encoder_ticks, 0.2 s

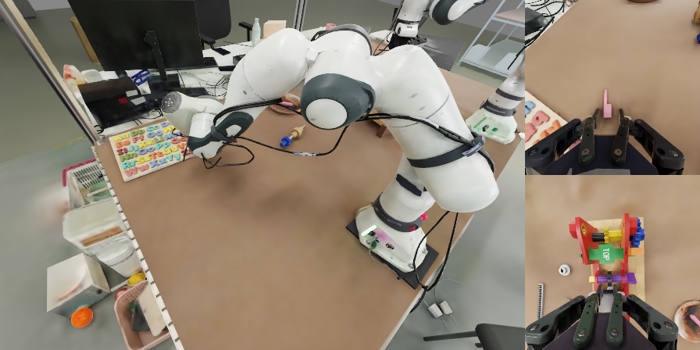R joints 3 21 44 -102 -15 115 -118, 445 -93 220, -7 -2 -100, 14 99 -3, 25. L joints 45 49 -19 -89 -19 134 111, 654 784 14, 22 -41 -88, -90 -43 -3, 44. Camera 4 1086 669, 47 -45 -76, -62 -78 7
2086,2281,2553,891,1879,3352,704,25,2556,2609,1835,1038,1832,3570,3309,44

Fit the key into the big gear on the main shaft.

2086,2281,2553,891,1879,3352,704,25,2556,2609,1832,1030,1815,3592,3311,44
